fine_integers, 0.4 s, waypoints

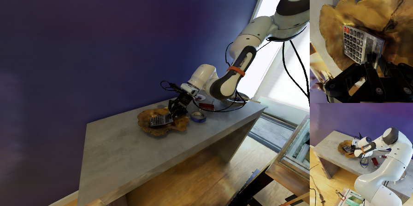R 496 436 54, 9 62 -78, -42 -68 -60, 22. Camera 135 744 445, 74 -42 -53, -51 -86 -3
49633,43623,5355,-23941,5734,837,2208

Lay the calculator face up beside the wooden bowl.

50508,44423,15108,-23775,5700,856,0
